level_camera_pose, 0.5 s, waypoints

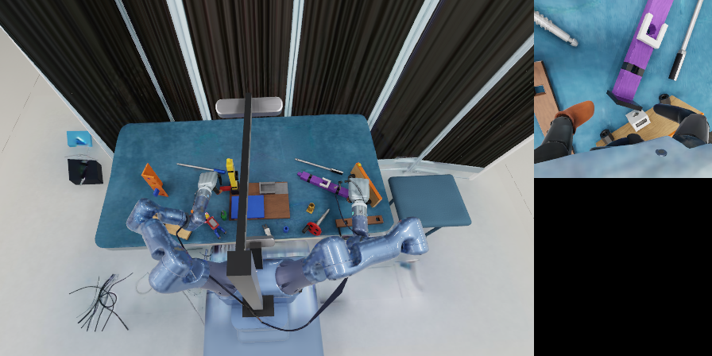R 354 1122 540, -9 94 33, 6 -33 94, 61, tips 1 91 125, -9 142 137, -13 79 74, -29 85 66, -47 88 59. L -231 1209 602, 49 87 2, -5 1 100, 29, tips -2 102 113, 14 129 134, 23 76 91, 36 82 76, 55 87 71. Camera 1265, -1 88 48, 100 1 0
R589780385491594533506467594061t500500500i500500500m500500500r500500500l500500500 L442802400549587502495501600029t500500500i500500500m500500500r500500500l500500500

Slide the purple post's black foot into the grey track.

R586785392504598520519480596057 L430792396547588506493498600036t500500499
